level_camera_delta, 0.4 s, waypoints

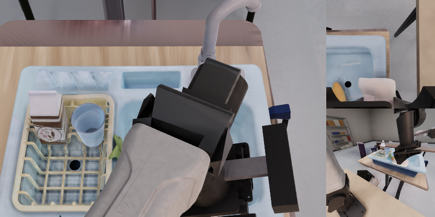R 34 586 191, 31 95 1, 0 1 -100, 52. Camera 686, 0 86 51, 100 0 0

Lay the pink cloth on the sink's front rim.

R501503498499502500490
